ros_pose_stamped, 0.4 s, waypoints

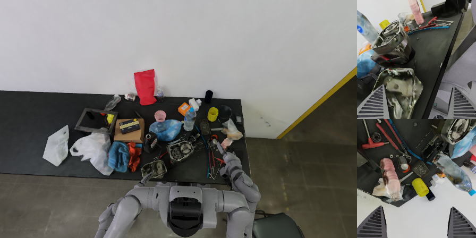R 354 -261 323, 78 5 -62, 31 83 46, 119. L 164 207 107, 60 -57 -57, -80 -42 -43, 119. Camera -97 23 1524, 48 2 -88, 4 -100 0
right_pose: {position: {x: 0.3542, y: -0.2615, z: 0.3232}, orientation: {x: 0.251, y: 0.865, z: 0.149, w: 0.409}}
right_gripper: {position: 0.1191}
left_pose: {position: {x: 0.1638, y: 0.2066, z: 0.1072}, orientation: {x: 0.703, y: -0.538, z: 0.461, w: 0.050}}
left_gripper: {position: 0.1190}

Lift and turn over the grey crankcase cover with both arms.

left_pose: {position: {x: 0.1729, y: 0.1969, z: 0.0940}, orientation: {x: 0.701, y: -0.540, z: 0.463, w: 0.048}}
left_gripper: {position: 0.0927}
